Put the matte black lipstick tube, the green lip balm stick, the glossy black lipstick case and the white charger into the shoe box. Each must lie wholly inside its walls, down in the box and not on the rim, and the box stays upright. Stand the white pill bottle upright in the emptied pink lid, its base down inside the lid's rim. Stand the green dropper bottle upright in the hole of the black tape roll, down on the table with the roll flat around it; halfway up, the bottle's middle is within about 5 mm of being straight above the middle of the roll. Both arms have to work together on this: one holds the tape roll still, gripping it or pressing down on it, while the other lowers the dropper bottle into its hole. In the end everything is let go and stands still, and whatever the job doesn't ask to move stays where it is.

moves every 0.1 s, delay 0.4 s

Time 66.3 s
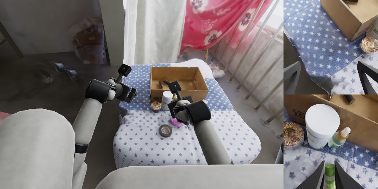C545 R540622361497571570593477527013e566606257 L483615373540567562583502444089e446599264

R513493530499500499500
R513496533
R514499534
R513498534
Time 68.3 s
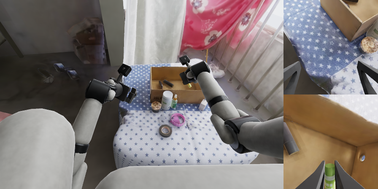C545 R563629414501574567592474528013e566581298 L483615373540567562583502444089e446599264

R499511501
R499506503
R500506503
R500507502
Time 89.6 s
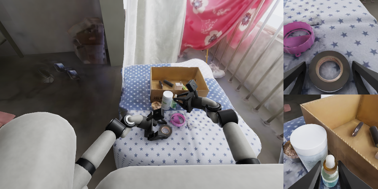C545 R541630376428537558563500578020e578603257 L529644337589546495494501400069e446599259

R501502500500500500495 L500501500500500500495
R500502499500500500495 L500501500500500500495
R505496497500500500505 L500501500500500500495
R509489494 L500501500500500500505
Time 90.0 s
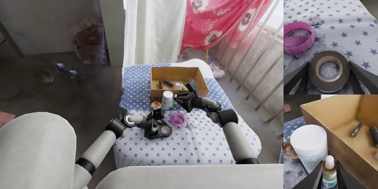C545 R541630376428537558563500578018e578603257 L529644337589546495494501400060e446599259

R510481483500496500500
R510480473500492500500
R506490474499493500500
R502493472498493500500
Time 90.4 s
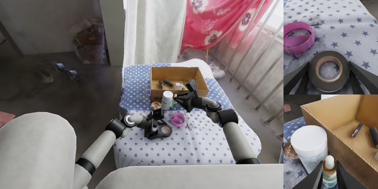C545 R543627376428537559563498577018e579603255 L529644337589546495494501400060e446599259

R499490466499490501500
R499489466500489500500
R491498467499489500500
R480501466499488500500
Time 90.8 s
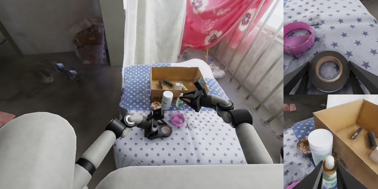C545 R546621367424537553556498583018e584602250 L529644337589546495494501400060e446599259

R479503468499489500500
R477507470500489500500
R474509473500489501500
R475510475499491501500
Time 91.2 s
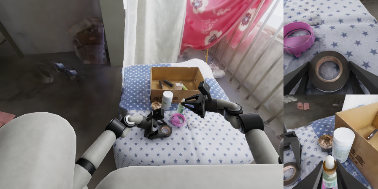C545 R543618354417537542544499590018e587601243 L529644337589546495494501400060e446599259

R483507482499494500500
R487507486500494499500
R488508488500494499500
R489508489500495500500
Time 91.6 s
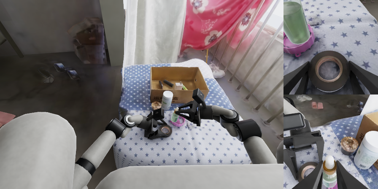C545 R534621344412537531533500594018e587601239 L529644337589546495494501400060e446599259

R492508491500497500500
R494507492499497500500
R494506493499497500500
R495506493
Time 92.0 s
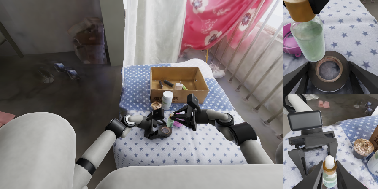C545 R530623341411537526527499596018e588600237 L529644337589546495494501400060e446599259

R494505493500497500500
R494506493500497500500
R496504495
R499503496e506498500
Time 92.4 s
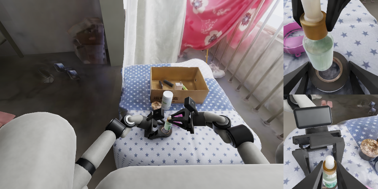C545 R528625339410537524525499597018e587600237 L529644337589546495494501400060e446599259

R500502497e506498501
R500503497
R500503498
R500503498
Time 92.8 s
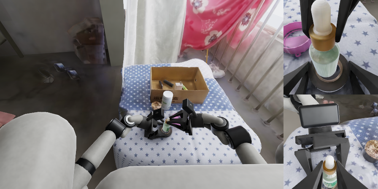C545 R526626337410537522523499597018e588600237 L529644337589546495494501400060e446599259

R500502498
R500502498
R500502499
R500502499
R500502499
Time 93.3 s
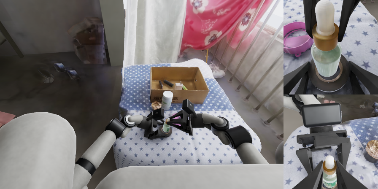C545 R526626337410538521522499597018e589600237 L529644337589546495494501400060e446599259

R500502499
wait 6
R499502499
R499502499
R498502499
R498503499
R498503499
R498504499
R499505499
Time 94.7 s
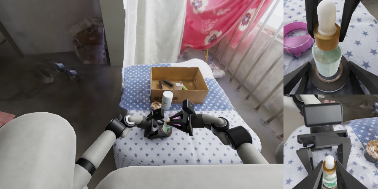C545 R526626337410537521522498597018e589600237 L529644337589546495494501400060e446599259

R499506499
R499508500
R500509500e503499502
R501511500e504499502
R502507501
